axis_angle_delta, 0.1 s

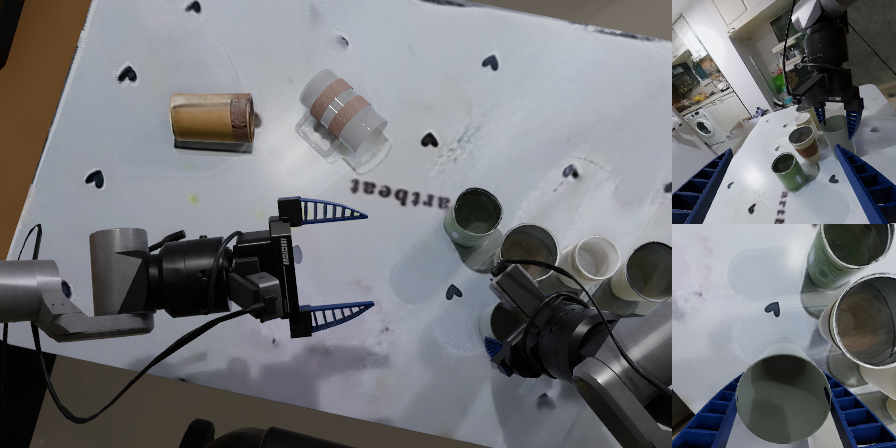R 295 -219 95, 18 24 -95, 80 -60 0, 72. L 311 6 248, 32 -95 -4, -87 -27 -41, 102. Camera 174 3 1061, 21 5 -98, 21 -98 0

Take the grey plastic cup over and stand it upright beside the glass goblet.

right position: 0.1 -0.1 -0.2; rotation: 0.12 -0.88 -0.46 0.1; gripper: 5.8
left position: 0.0 0.0 0.0; gripper: 10.2
